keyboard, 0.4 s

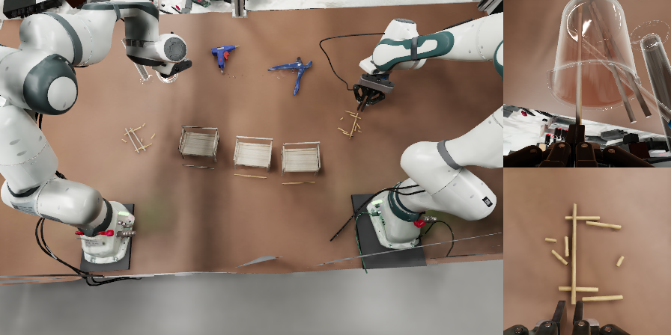R 455 1106 665, -16 91 -39, -93 0 37, 11. L -358 976 863, -38 67 63, -86 0 -51, 3. Camera 1145, 0 94 34, 100 0 0

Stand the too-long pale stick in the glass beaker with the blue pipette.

R> a3 f3 s9 x1 L> a1 z17
